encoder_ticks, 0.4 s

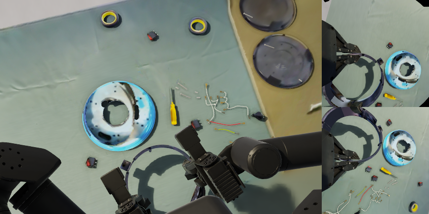R joints -36 -62 68 -147 -120 26 -83, 253 -121 84, 33 10 -94, 29 -96 0, 8. L joints -93 15 -144 -157 128 -74 85, 201 78 85, 29 6 -96, 22 -97 0, 8. Camera 139 11 1044, 30 -10 -95, -32 -95 0
1636,1347,2817,373,681,2349,1101,8,986,2218,409,260,3504,1206,3017,8

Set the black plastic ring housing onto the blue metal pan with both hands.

1577,1405,2805,467,631,2393,1108,0,934,2347,475,293,3648,1384,2914,0
